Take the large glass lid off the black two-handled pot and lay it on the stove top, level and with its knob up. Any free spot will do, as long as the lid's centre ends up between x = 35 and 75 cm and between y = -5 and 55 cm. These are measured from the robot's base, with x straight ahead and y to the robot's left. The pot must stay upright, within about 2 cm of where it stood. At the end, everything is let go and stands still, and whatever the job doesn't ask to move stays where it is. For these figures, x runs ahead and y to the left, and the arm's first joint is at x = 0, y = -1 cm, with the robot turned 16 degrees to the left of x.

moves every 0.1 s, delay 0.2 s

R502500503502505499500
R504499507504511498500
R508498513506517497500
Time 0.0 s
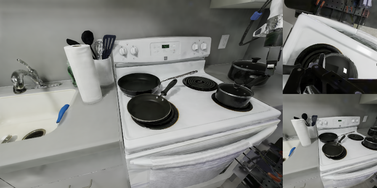C533 R630552359495593464424473441089e661457271

R512497517508520497500
R516495522509522496500
R518494525510523496500
R521493529510524496500
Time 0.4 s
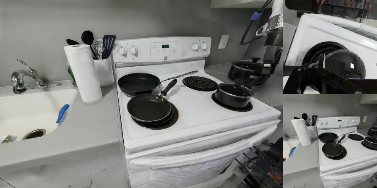C533 R633552364493595469414478453089e660458270

R524493532510524495500
R526492535510525494500
R528491537510525494500
R528490539510526494500
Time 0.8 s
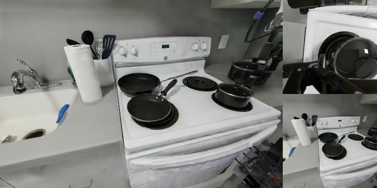C533 R637551371490597479406484470089e660458269

R529491541510526494500
R529492542509527493500
R529493542509527493500
R529493543509527493500
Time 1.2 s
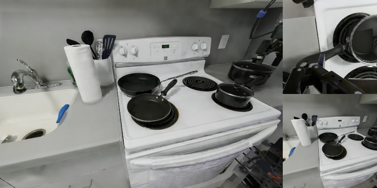C533 R644549381490599491401489493089e660457269

R529493543509527493500
R529493543509527493500
R529493542509528493500
R528492542509528493500
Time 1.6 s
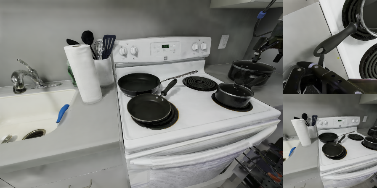C533 R652547392494600502402493518089e658457272

R528492542509528493500
R528492543509527493500
R528492543509527493500
R528493543509527493500
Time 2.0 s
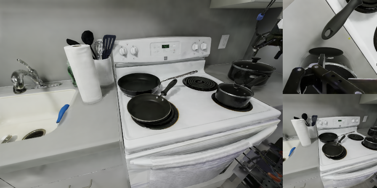C533 R659545403501599512410495544089e656457276

R528493543509527493500
R529493543509527494500
R529493544509526494500
R528493543509525494500
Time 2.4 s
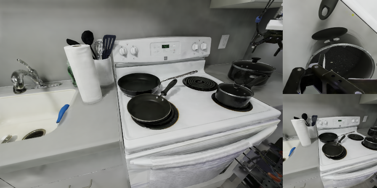C533 R666543414510598520424495565089e655457282

R525493539508523494500
R520494532506518495500
R517495528506516496500
R515495525506515496500
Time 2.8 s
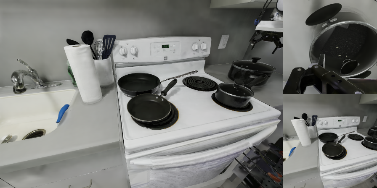C533 R673542423519595524441492581089e653458290

R514495522505514496500
R511496518504511497500
R510496516504511497500
R510496515504512496500
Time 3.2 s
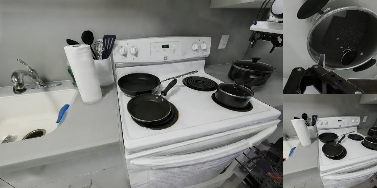C533 R677541429525593525453489588089e653458294

R510496514505513496500
R509496513504511496500
R508497512505513496500
R508496511506515496500
